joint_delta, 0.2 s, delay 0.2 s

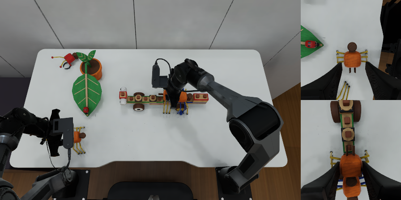R joints 28 109 -76 4 54 -58, 328 -90 111, 6 15 -99, 100 -6 5, 43. L joints 21 69 -33 -16 62 109, 158 301 123, 4 -26 -96, -99 -13 -1, 46. Camera -1 -1 854, 38 -1 -93, -2 -100 1

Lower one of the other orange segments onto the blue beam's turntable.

R501504504500492499457 L500500500500500500501
